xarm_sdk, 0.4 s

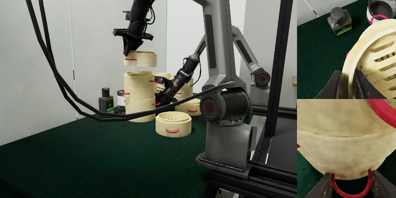R 389 -45 28, 31 71 -63, 91 -42 -2, 42. L 419 104 282, 47 -10 -88, -33 -94 -7, 14. Camera -106 773 289, 53 -82 -22, -84 -54 0
right.set_servo_cartesian([389.5, -44.8, 27.8, -178.4, -50.6, 64.0])
right.set_gripper_position(360)
left.set_servo_cartesian([418.6, 103.9, 281.7, -175.2, -28.5, -21.9])
left.set_gripper_position(121)

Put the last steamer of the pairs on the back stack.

right.set_servo_cartesian([389.2, -44.8, 27.9, -178.4, -50.6, 64.0])
right.set_gripper_position(0)
left.set_servo_cartesian([411.8, 83.7, 283.3, -172.3, -29.7, -28.1])
left.set_gripper_position(0)
